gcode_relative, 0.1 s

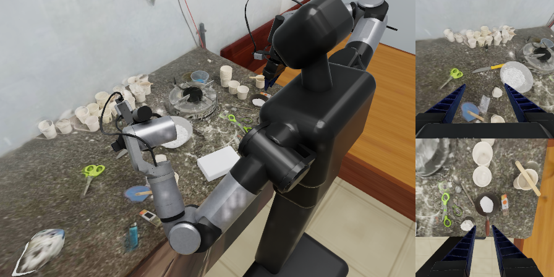R 303 -300 121, 19 7 -98, 0 -100 -7, 39. L 440 315 198, 72 -23 -65, -24 -97 8, 96. Camera -182 639 904, 45 -50 -74, -74 -67 0

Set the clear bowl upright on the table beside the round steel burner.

T1 G91 G1 X0.0 Y0.0 Z0.0 A0.0 B0.0 C0.0 S39.8
T2 G91 G1 X2.7 Y-10.7 Z-10.5 A-2.7 B5.7 C-0.3 S79.0
